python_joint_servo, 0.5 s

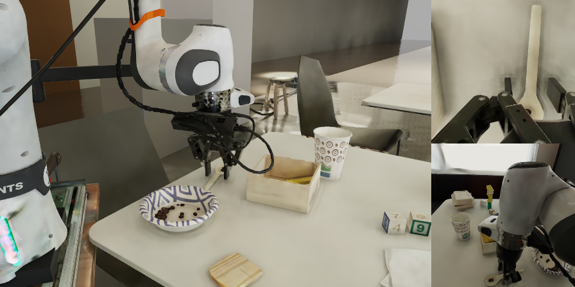R joints 21 20 6 -149 -6 174 -21, 389 217 15, 6 6 -100, -79 61 -1, 45. Camera 172 -532 376, 26 90 -34, 96 -27 0
arm.servo_j([0.369, 0.357, 0.100, -2.608, -0.103, 3.044, -0.359])
arm.gripper.move(0.045)

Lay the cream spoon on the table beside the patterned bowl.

arm.servo_j([0.288, 0.108, 0.206, -2.656, 0.005, 2.835, -0.436])
